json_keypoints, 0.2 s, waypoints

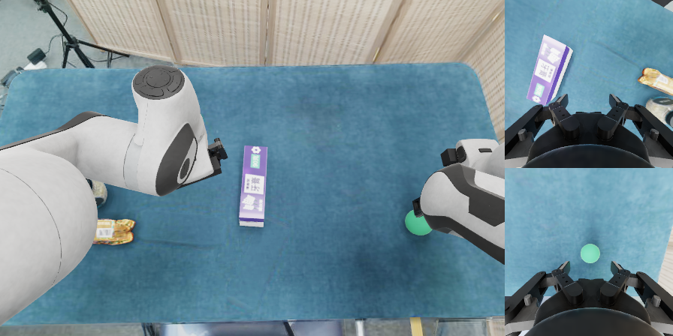R 436 -383 126, 0 0 -100, 7 -100 0, 85. L 497 149 138, 0 0 -100, -42 91 0, 85. Camera 220 5 843, 38 3 -92, 5 -100 -1
{"right": {"points": [435.9, -382.7, 246.4, 432.3, -330.5, 126.3, 439.3, -435.2, 126.5]}, "left": {"points": [497.4, 149.2, 258.0, 475.2, 197.0, 138.2, 518.7, 102.0, 137.8]}}

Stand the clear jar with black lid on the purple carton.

{"right": {"points": [436.1, -382.6, 246.5, 432.4, -330.7, 126.3, 439.2, -435.1, 126.6]}, "left": {"points": [491.5, 197.1, 263.2, 458.4, 238.1, 143.3, 523.6, 156.3, 143.0]}}
